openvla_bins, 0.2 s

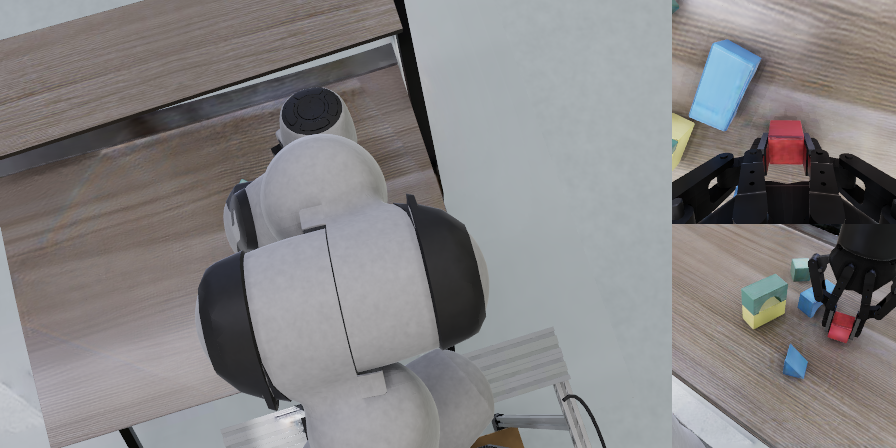R 10 -4 1362, 11 38 92, 85 -51 11, 27. Camera 1364, 0 -20 -98

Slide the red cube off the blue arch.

128 128 128 128 128 128 0
